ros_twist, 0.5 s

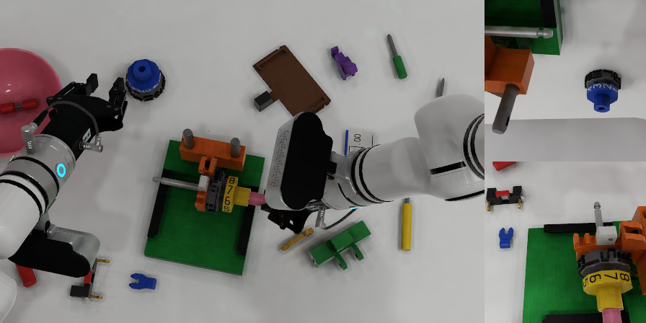R 351 -50 71, 14 47 -87, 96 -29 0, 14. L 486 139 152, 77 -34 -55, 30 94 -15, 29. Camera 102 9 1035, 30 -3 -95, -9 -100 0

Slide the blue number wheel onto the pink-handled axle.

right_twist: {linear: {x: 0.000, y: 0.000, z: 0.000}, angular: {x: 0.00, y: 0.00, z: 0.00}}
right_gripper: {position: 0.000}
left_twist: {linear: {x: 0.027, y: -0.027, z: -0.065}, angular: {x: 0.18, y: -0.12, z: 0.16}}
left_gripper: {position: 0.028}
